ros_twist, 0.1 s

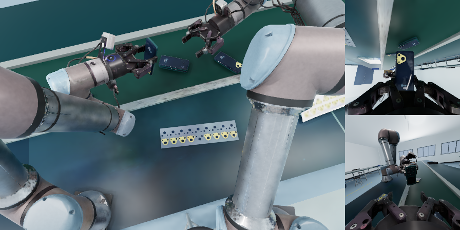R 581 -1 180, -59 76 -27, 80 58 -12, 87. L 528 134 208, 65 -71 -28, 74 67 3, 58. Camera 74 -1 748, 39 6 -92, 8 -100 -3

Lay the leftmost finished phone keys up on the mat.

right_twist: {linear: {x: -0.019, y: -0.012, z: 0.031}, angular: {x: 0.39, y: 0.11, z: 0.19}}
right_gripper: {position: 0.088}
left_twist: {linear: {x: -0.003, y: -0.128, z: 0.049}, angular: {x: -0.32, y: -0.23, z: 0.03}}
left_gripper: {position: 0.022}
